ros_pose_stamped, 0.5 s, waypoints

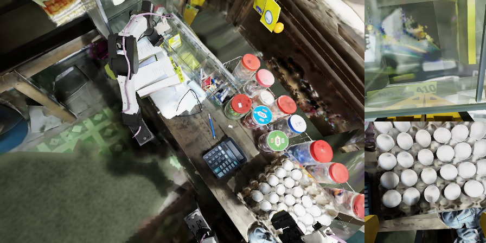R 278 -354 303, 47 -1 -88, 1 -100 2, 94. L 343 628 53, 35 1 -94, 3 -100 0, 0. Camera 96 18 955, 12 18 -98, 84 -54 0
right_pose: {position: {x: 0.2779, y: -0.3540, z: 0.3030}, orientation: {x: 0.970, y: 0.008, z: 0.242, w: 0.007}}
right_gripper: {position: 0.0944}
left_pose: {position: {x: 0.3425, y: 0.6276, z: 0.0532}, orientation: {x: -0.984, y: -0.014, z: -0.175, w: 0.002}}
left_gripper: {position: 0.0000}

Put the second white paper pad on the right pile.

left_pose: {position: {x: 0.3242, y: 0.6261, z: 0.0528}, orientation: {x: -0.988, y: -0.025, z: -0.151, w: -0.007}}
